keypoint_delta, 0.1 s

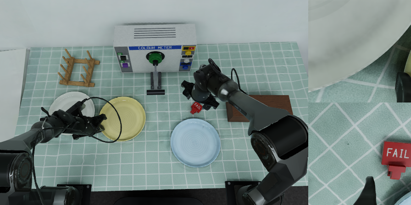R 143 781 327, 3 100 7, 78 2 -63, 57. L -224 837 241, 34 92 19, 82 -38 42, 2. Camera 858, -2 92 38, 100 2 0

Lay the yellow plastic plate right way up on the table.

R502512501498500499496499483 L500500500496502498504498502
